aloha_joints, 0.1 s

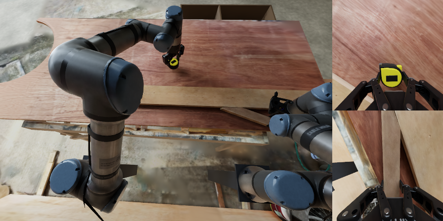R joints -87 -82 -147 -42 90 -67, 302 -505 25, -1 0 -100, 94 -35 -1, 51. L joints -109 -133 -73 -64 90 -58, 658 23 44, 0 -1 -100, 63 -78 0, 69. Camera 50 14 765, 37 5 -93, 5 -100 -3
[-1.897, -2.313, -1.280, -1.124, 1.566, -1.005, 0.79, -1.526, -1.432, -2.559, -0.736, 1.571, -1.171, 0.58]

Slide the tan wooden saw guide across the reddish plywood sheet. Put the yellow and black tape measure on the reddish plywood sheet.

[-1.897, -2.319, -1.284, -1.115, 1.565, -1.006, 0.32, -1.529, -1.469, -2.525, -0.725, 1.571, -1.174, 0.12]
